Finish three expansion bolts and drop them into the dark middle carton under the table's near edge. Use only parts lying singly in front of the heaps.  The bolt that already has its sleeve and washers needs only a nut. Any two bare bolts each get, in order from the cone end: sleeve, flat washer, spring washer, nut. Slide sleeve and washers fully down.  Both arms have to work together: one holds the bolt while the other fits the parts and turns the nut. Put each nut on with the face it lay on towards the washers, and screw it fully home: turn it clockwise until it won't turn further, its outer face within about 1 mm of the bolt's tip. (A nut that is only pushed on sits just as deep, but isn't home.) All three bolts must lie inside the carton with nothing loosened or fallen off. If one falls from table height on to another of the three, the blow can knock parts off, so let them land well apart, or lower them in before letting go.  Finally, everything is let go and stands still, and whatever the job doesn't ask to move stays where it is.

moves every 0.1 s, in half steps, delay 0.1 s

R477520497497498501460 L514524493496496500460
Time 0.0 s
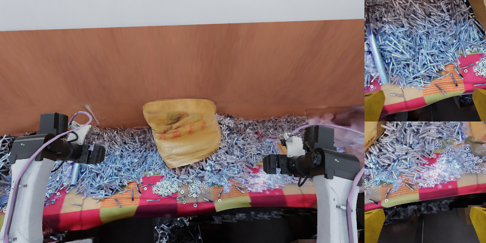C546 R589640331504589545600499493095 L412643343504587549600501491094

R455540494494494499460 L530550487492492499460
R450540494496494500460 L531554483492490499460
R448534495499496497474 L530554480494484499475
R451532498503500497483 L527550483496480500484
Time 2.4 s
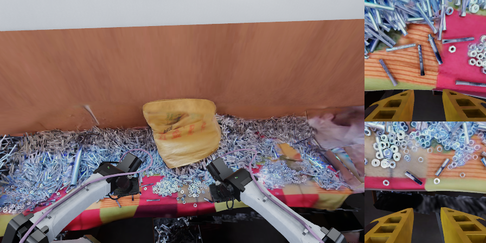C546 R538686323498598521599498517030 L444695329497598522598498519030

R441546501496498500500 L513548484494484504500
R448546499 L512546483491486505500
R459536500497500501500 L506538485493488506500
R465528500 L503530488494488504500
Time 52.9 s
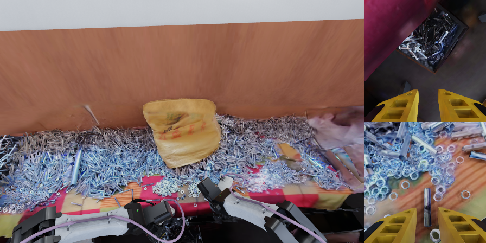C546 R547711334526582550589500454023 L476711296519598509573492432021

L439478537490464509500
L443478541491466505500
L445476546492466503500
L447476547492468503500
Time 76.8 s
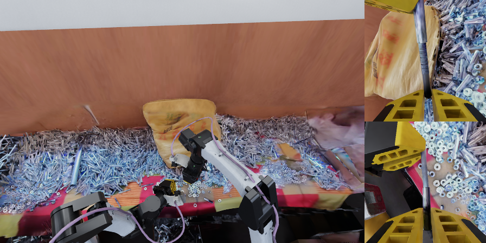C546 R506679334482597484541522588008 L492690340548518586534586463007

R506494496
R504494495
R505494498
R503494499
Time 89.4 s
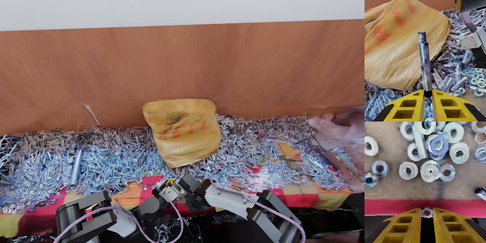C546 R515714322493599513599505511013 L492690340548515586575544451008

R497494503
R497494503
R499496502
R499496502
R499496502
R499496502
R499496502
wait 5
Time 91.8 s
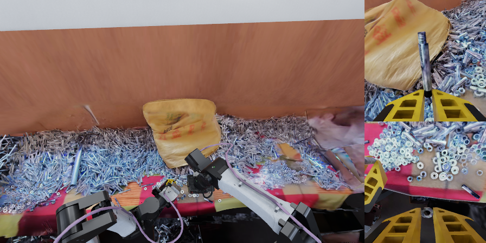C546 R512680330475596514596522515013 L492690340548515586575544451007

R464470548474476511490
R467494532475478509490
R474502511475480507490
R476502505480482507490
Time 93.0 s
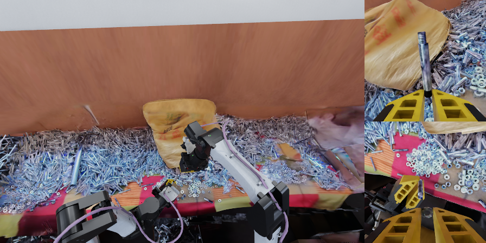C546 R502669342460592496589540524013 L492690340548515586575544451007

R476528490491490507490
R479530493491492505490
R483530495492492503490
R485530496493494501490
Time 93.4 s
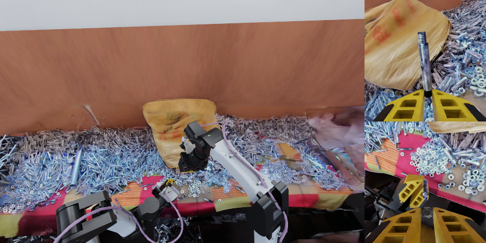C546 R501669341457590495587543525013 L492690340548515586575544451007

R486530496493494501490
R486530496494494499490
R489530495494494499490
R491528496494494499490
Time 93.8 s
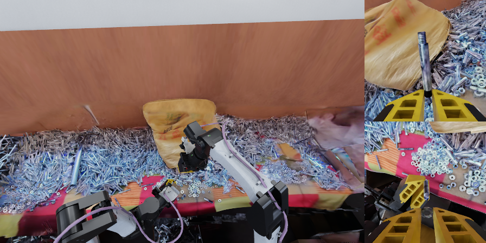C546 R501669341457590494587543525013 L492690340548515586575544451007

R493520497496496500490
R493508497
R494500498
R497496497
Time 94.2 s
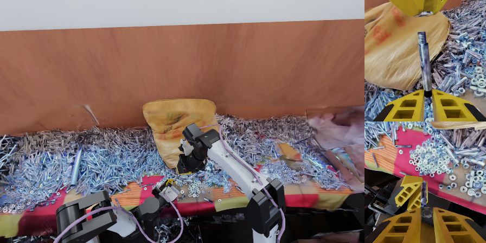C546 R500673341457590491586544525013 L492690340548515586575544451007

hold
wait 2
R498504499
R494508498
R492512499
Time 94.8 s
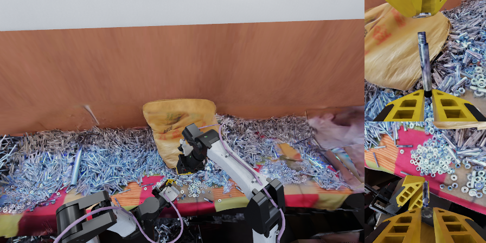C546 R499673341457590491586544526013 L492690340548515586575544451007

R493510501
R492510503
R492512503
R495512502
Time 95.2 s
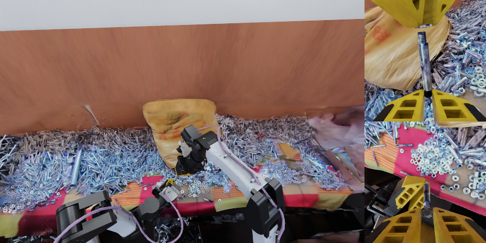C546 R498675340457590491586544527013 L492690340548515586575544451007

R497506503
R498504504
R498502504
R498502504
R498502504
hold
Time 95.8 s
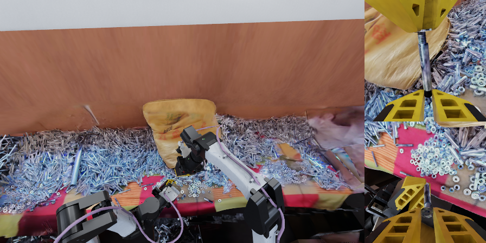C546 R498675340457590491586544527013 L492691339548515586575544451007

hold
hold
hold
R501506503
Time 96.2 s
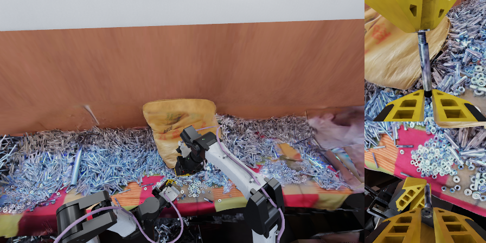C546 R498675340456590491586544526013 L492691339548515586575544451007

R504508506
R504508506
R503508503
R501506503
R502506501
R502506501
R502506501
R502506501
R502506501
R502506501
R502504501
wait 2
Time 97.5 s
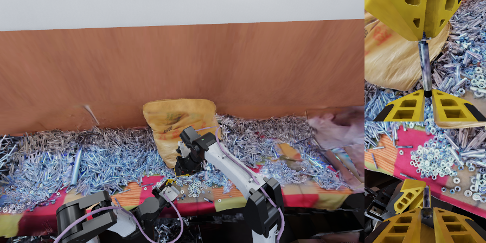C546 R497676341457590491586544526013 L492690340548514586575544451007

R503498499 L498504499
L498504499
R504498500 L498504499
L498504499
L498504499
R503498499500500500514 L498504499
R503498499500500500509 L498504499
R503498499500500500506 L498504499
L498504499
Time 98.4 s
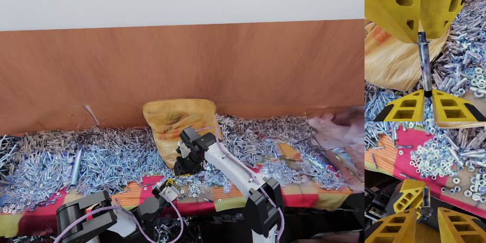C546 R497676341457590491586544526022 L492690340548514586575544451007

L500504500
L500504500
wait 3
R504486500
R511476500
R532472503502494496500
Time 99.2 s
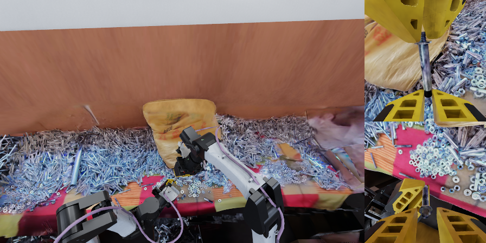C546 R498677340458590490586544525021 L492690340548514586575544451007

R550466506505488493500
R572478509507480488500
R587494505508474482500
R581502500508474482500
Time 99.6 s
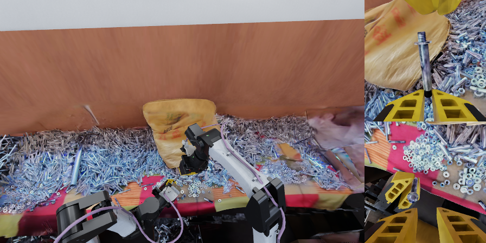C546 R505674341462592488587540529021 L492690339548515586575544451007

R570524495509474484500
R562544492509474484500
R560560491509472484500
R541540505513478490500
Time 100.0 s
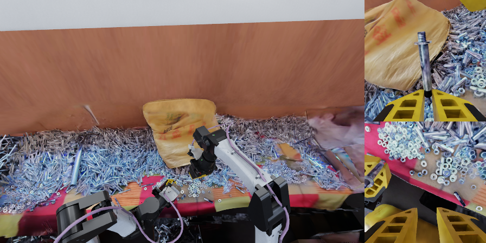C546 R516681339472595483587532538021 L492690339548515586575544451007

R538538512517478492500
R540540513519478491500
R548552510516476487500
R538540512515480491500
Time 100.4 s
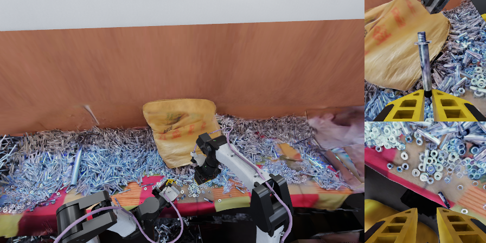C546 R522691337480596482584526548021 L492690339548515586575544451007

R539542517515480491500
R539548517517478490500
R543554512514478488500
R534540512513480490500
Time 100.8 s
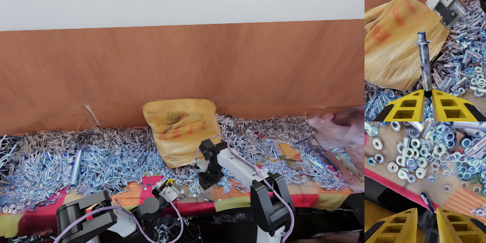C546 R529700336488598483581520556021 L492690339548515586575544451007

R520532519515480491500
R511532520515480491500
R509534515511482489500
R506534511509484489500
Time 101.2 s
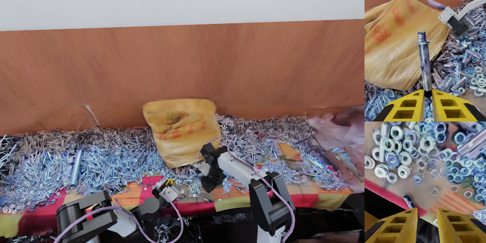C546 R532706337494599486577514563021 L492690339548515586575544451007

R503532508507486490500
R500534504504486491500
R501532503502486490500
R500530504501488492500
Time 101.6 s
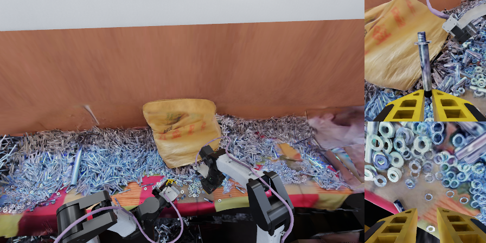C546 R533709338499599489573508568021 L492690339548515586575544451007

R501530503501488492500
R499528502501490492500
R500522500501492494500
R497516501500494496500
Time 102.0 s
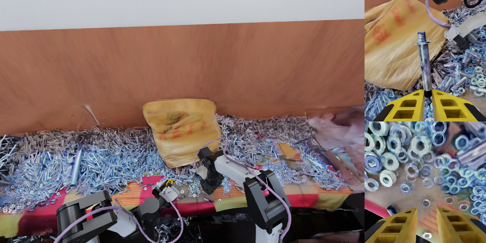C546 R533712338502600490571505571021 L492690339548515586575544451007

R500512500
R498512499
R498512499
R499512497
R499510497
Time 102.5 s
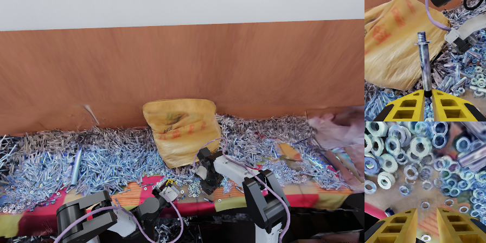C546 R533713338503600491570505571021 L492690339548515586575544451007

R498504499
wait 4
R500504500
R498508499501500503500
R498510499
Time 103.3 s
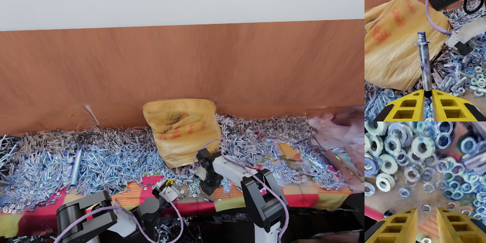C546 R533714338504599490569504572021 L492690339548515586575544451007

R499510497
R498506499
R497504501
R498506499
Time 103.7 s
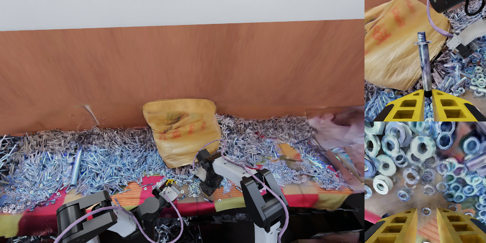C546 R533715338504600491569504572021 L492690339548515586575544451007

R498506499
R499506497
R499504497
R499504497
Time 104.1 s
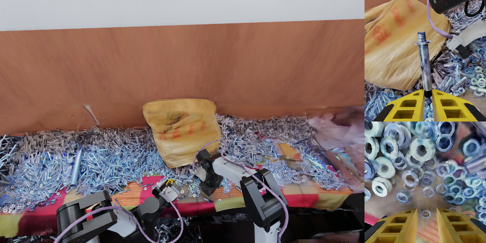C546 R533716338503600491569504572021 L492690339548515586575544451007

hold
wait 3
R499502497500500500487
R499502497500500500487
R503502499500500500493
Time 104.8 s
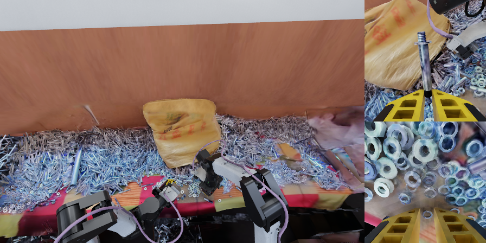C546 R532716338502600490569505572012 L492690339548515586575544451007

R504502502
R504502500
R504502500
R506498502
R505494504
R503490503
R500488504
R500488504501500498490
R502486505501500498490
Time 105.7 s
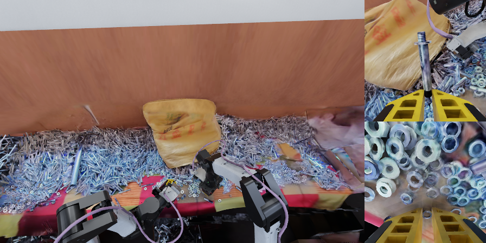C546 R532716337502600490569506572010 L492690339548515586575544451007

R502486505501500498491
R502486505
R502486505
R502486505
R502488505
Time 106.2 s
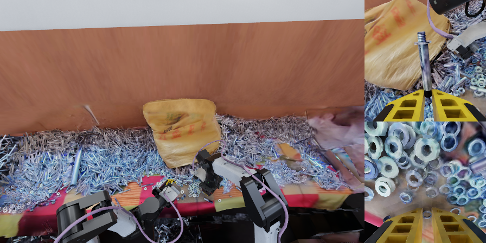C546 R533716337503599490569505573010 L492690339548515586575544451007

R498488506
R498492504
R497494501
hold
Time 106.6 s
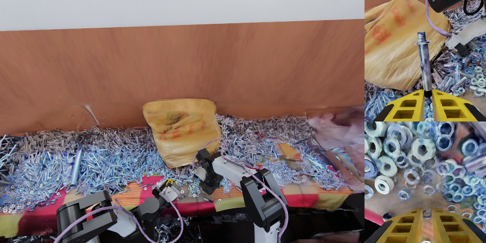C546 R533715338504599491569504573010 L492690339548515586575544451007

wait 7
R499490502
R497482501
R497452501499504506491
R497424501501508509491
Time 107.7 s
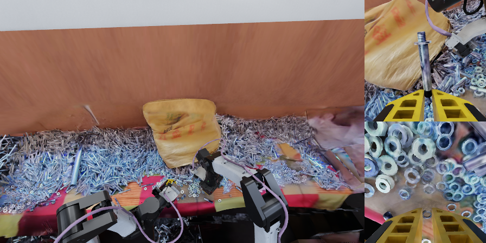C546 R533714338504599490569504573010 L492690340548515586575544451007

R496388498497516516491
R500364496496524520491
R491362490490530524491
R483370484485534524491
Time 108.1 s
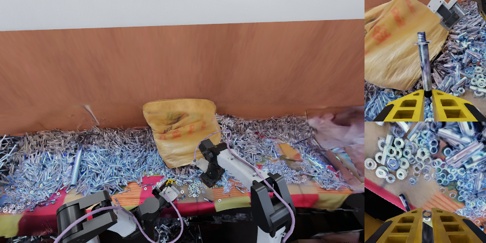C546 R532697341496600493572508569010 L492690340548515586575544451007

R451396481481534524491
R426414484478536525491
R414440487477534523491
R406466490476532520491
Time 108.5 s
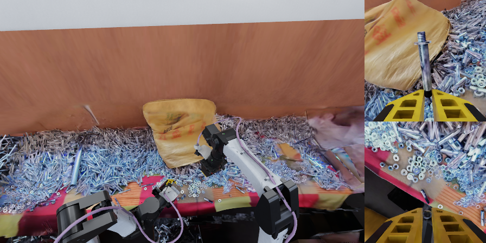C546 R525677344481598495580518558010 L492690340548515586575544451007

R410486492475528518491
R415492494478528517491
R423492497482528516491
R432494497483526514491
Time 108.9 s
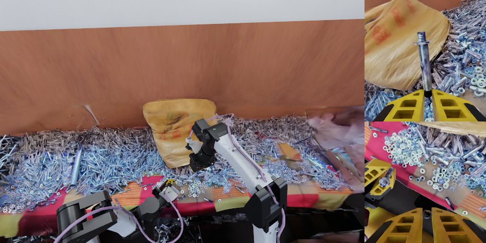C546 R513671344472596492583529547010 L492690340548515586575544451007

R444498498486522513491
R451508497486520512491
R459516495488520512491
R458518497490518513491
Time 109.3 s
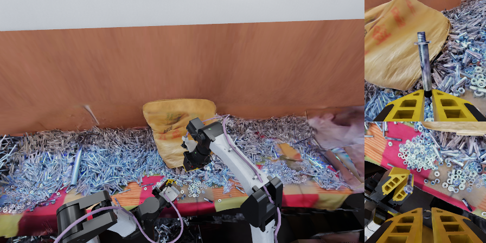C546 R506669343466593490586535538010 L492690340548515586575544451007

R461520499493516512491
R463510499496514514491
R470504500500510511491
R472500499500510511491
